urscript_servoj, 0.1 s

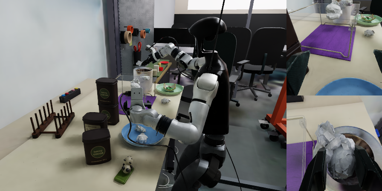R joints -66 -63 2 42 28 60 26, 425 -364 200, 85 -4 -53, -6 -100 -2, 32. L joints -17 43 8 -8 -34 18 -68, 286 108 140, 33 -93 -16, -94 -33 0, 85. Camera -10 859 506, 31 -87 -38, -94 -34 0
servoj([-1.1494, -1.0929, 0.0301, 0.7278, 0.4895, 1.0467, 0.4530]) # right
rq_move(160) # right
servoj([-0.3027, 0.7547, 0.1441, -0.1346, -0.6000, 0.3164, -1.1811]) # left
rq_move(2) # left

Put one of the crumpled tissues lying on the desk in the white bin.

servoj([-1.1726, -1.0589, 0.0083, 0.7943, 0.4662, 0.9998, 0.3770]) # right
rq_move(255) # right
